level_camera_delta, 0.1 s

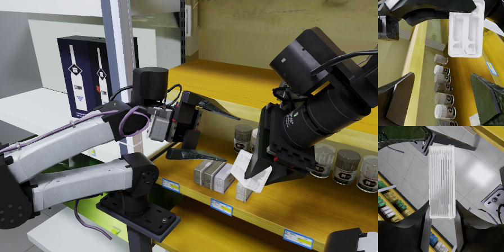R 117 276 397, -40 76 52, 89 45 3, 29. L 74 262 501, 79 3 -62, -28 91 -31, 84. Camera 499, 0 43 90, 100 0 0

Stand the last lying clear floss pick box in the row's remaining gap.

R509497498499502498489 L490490500495489508501
